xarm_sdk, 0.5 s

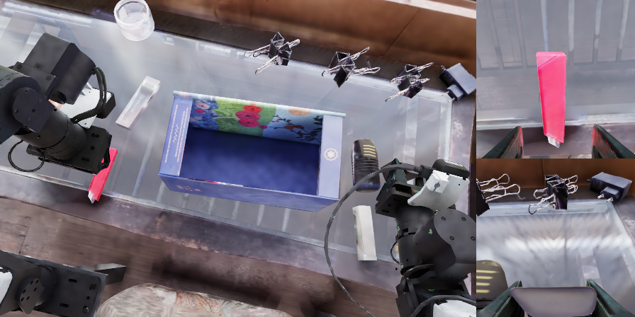R 333 -278 65, 93 -2 -37, -3 -100 0, 45. L 226 269 74, 1 -1 -100, -4 -100 1, 47. Camera 124 4 625, 28 3 -96, 21 -98 3
right.set_servo_cartesian([332.7, -278.1, 64.6, -179.5, -68.2, -2.0])
right.set_gripper_position(387)
left.set_servo_cartesian([226.4, 269.2, 74.4, 179.3, -0.3, -2.3])
left.set_gripper_position(406)

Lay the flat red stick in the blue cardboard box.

right.set_servo_cartesian([329.7, -254.4, 129.9, -198.4, -63.4, 25.9])
right.set_gripper_position(339)
left.set_servo_cartesian([225.8, 269.4, 74.3, 179.3, -0.1, -2.3])
left.set_gripper_position(403)
